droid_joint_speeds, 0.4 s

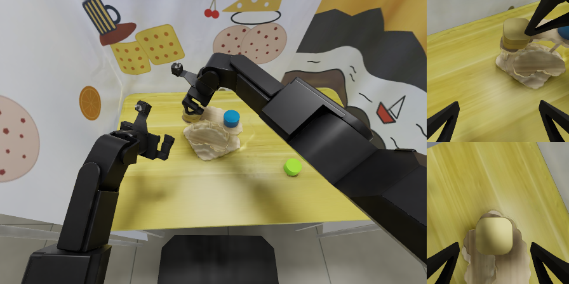R joints -50 -2 48 -47 -31 35 60, 650 89 192, 16 42 -89, 94 -35 0, 87. L joints -2 -12 -2 106 16 -15 -59, 519 193 189, 67 -24 -71, -34 -94 0, 98. Torso joints 0. Base. Camera 219 22 668, 50 0 -86, 1 -100 0

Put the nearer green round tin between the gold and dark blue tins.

[0.40, 0.56, -0.19, -0.91, -0.21, -0.10, 0.36, 0.12, 0.00, 0.00, 0.00, 0.00, 0.00, 0.00, 0.00, 0.00, 0.000, 0.000, 0.000, 0.007]
